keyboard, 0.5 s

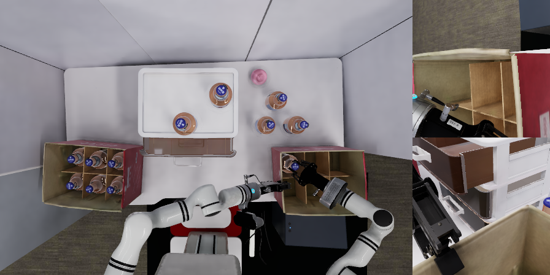R 287 1185 -135, -65 62 43, 56 0 83, 28. L 230 1141 -190, 77 64 7, -64 77 -4, 19. Camera 1400, -3 100 -2, 100 3 0

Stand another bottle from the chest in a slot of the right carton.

R> r1 w1 z17 L> a1 f2 x19
